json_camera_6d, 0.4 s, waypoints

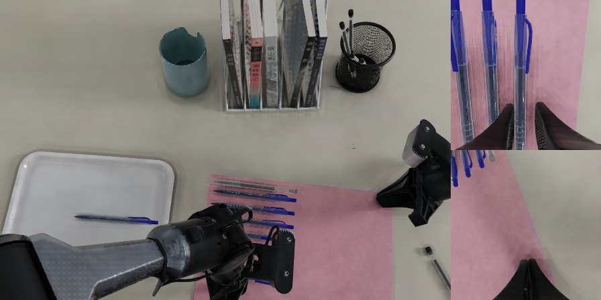R 257 76 876, -68 34 65, 42 -55 72, 0. L 10 191 830, 7 41 91, -13 91 -39, 17. Camera 853, -2 -40 -92
{"right": {"position": [0.257, 0.076, 0.876], "rotation": [-0.602, -0.763, -0.234, 0.419, -0.552, 0.721], "gripper": 0.000}, "left": {"position": [0.010, 0.191, 0.830], "rotation": [0.989, 0.087, -0.119, -0.128, 0.910, -0.394], "gripper": 0.017}}

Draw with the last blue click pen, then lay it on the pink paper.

{"right": {"position": [0.260, 0.078, 0.880], "rotation": [-0.617, -0.755, -0.221, 0.428, -0.558, 0.711], "gripper": 0.000}, "left": {"position": [-0.037, 0.156, 0.803], "rotation": [0.987, 0.123, -0.106, -0.155, 0.906, -0.395], "gripper": 0.032}}
